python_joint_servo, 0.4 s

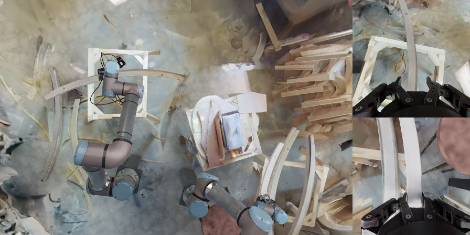R joints -7 -62 126 -153 -91 -105, 76 -710 447, 0 0 -100, -16 99 0, 44. L joints 97 -52 88 -123 -80 73, 634 488 522, -7 16 -99, 91 42 0, 77. Camera 587 156 2285, -7 -7 -100, 26 -96 5
right.servo_j([-0.119, -1.089, 2.193, -2.671, -1.586, -1.836])
right.gripper.move(0.044)
left.servo_j([1.698, -0.909, 1.544, -2.154, -1.397, 1.280])
left.gripper.move(0.077)

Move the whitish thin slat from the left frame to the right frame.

right.servo_j([-0.118, -0.977, 2.199, -2.789, -1.586, -1.835])
right.gripper.move(0.004)
left.servo_j([1.766, -0.768, 1.586, -2.390, -1.565, 1.347])
left.gripper.move(0.078)
